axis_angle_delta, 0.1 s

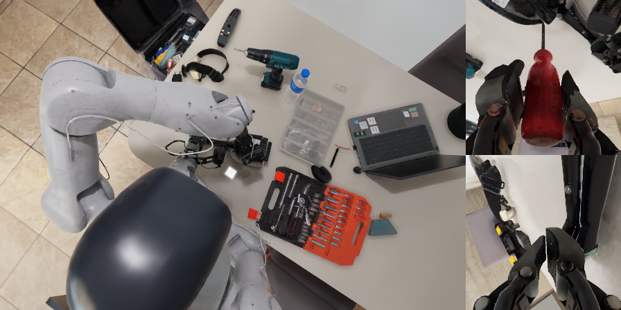R 344 191 48, 80 25 -54, -52 -15 -84, 0. L 387 65 219, 12 1 -99, -87 49 -10, 32. Camera 199 -61 1086, 14 10 -99, 56 -83 0

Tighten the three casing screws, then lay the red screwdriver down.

right position: -0.3 -0.2 -1.0; rotation: -0.65 0.73 0.20 1.4
left position: -0.1 0.0 0.1; rotation: -0.06 -0.05 -1.00 6.5; gripper: 0.0
